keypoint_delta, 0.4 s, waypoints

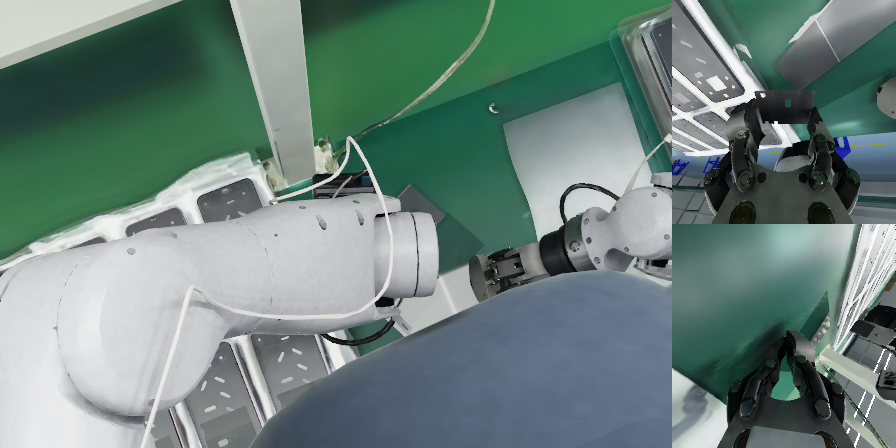R 174 1059 120, -68 70 -19, -70 -71 -12, 0. L 22 1002 104, -7 100 -2, 100 7 5, 62. Camera 1068, 0 98 18, 100 0 0

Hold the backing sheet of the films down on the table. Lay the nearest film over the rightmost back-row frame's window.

R505507495503501500502501500 L467495496494500482509502530
